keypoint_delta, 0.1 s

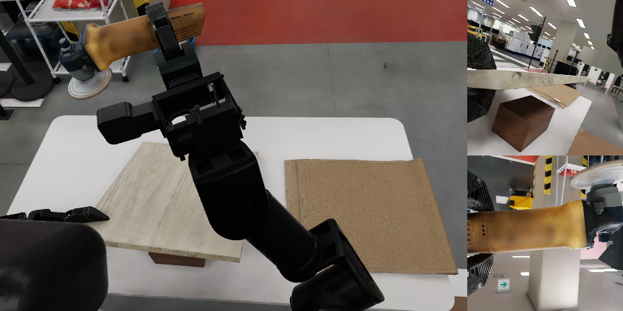R -149 335 527, -36 -1 93, -5 -100 -3, 49. L -352 737 365, 97 16 21, -7 92 -39, 18. Camera 886, -5 80 59, 100 7 0

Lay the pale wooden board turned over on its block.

R497502502496457498501541501 L511463506499492506497526495
